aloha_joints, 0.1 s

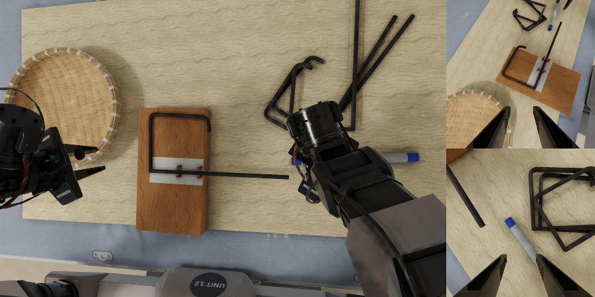R joints 20 98 -48 22 -6 -37, 260 -252 93, -1 0 -100, 83 -57 -1, 38. L joints -36 93 -76 46 5 36, 281 148 211, 9 -20 -98, -93 -37 -1, 29. Camera 297 -206 736, 0 22 -98, -2 -97 -22
[-0.635, 1.623, -1.331, 0.800, 0.088, 0.625, 0.31, 0.343, 1.716, -0.840, 0.377, -0.104, -0.651, 0.40]

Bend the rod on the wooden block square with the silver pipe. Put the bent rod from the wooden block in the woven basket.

[-0.748, 1.903, -1.537, 0.928, 0.111, 0.708, 0.30, 0.204, 1.710, -0.794, 0.327, -0.052, -1.081, 0.41]
